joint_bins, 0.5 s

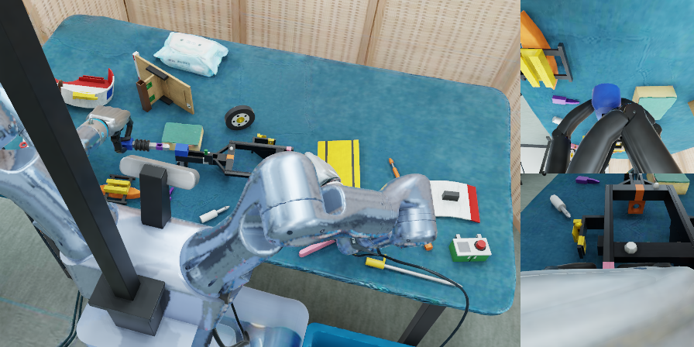R joints 30 -98 11 -60 -97 46 42, 372 -148 37, -18 87 -45, 98 20 0, 20, tips -6 99 111, -24 115 139, -25 80 84, -39 82 69, -57 80 62. L joints -43 -88 -8 -117 15 92 55, 341 247 78, 7 -46 -88, 98 17 -1, 23, tips 25 94 113, 55 113 139, 46 80 85, 53 84 62, 67 80 48. Camera -353 -277 1058, 57 15 -80, 27 -96 1

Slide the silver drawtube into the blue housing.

127 126 130 126 131 127 122 0 130 130 123 129 122 125 128 128 128 128 128 128 128 128 128 125 125 125 130 124 128 130 0 128 128 128 128 128 128 128 128 128 128 128 128 128 128 128
